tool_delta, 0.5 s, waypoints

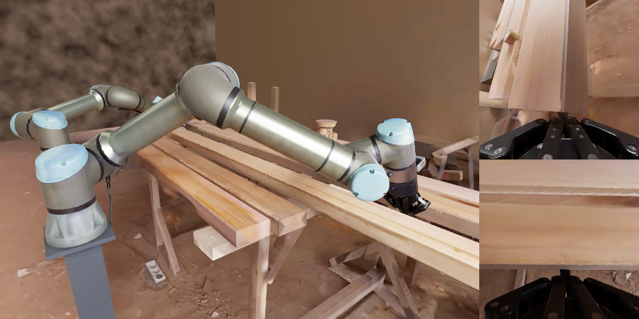R 486 446 744, 41 88 23, 57 -5 -82, 1. L -346 519 2040, 74 67 3, -57 65 -51, 0. Camera 463, 0 34 94, 100 0 0

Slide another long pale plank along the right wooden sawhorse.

R504514506500500500499 L511488510501501501499
